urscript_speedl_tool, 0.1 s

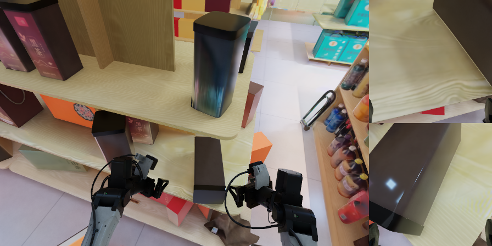R 207 647 335, -42 59 68, 90 19 39, 98. L -108 681 382, 50 62 60, 84 -19 -51, 98. Camera 794, 0 71 71, 100 0 0

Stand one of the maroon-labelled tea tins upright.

speedl(in_tool([-0.114, -0.030, 0.093, 0.38, 0.54, -0.47]), a=5) # right
rq_move(0) # right
speedl(in_tool([-0.089, 0.138, 0.140, -0.66, 0.41, 0.59]), a=5) # left
rq_move(0) # left
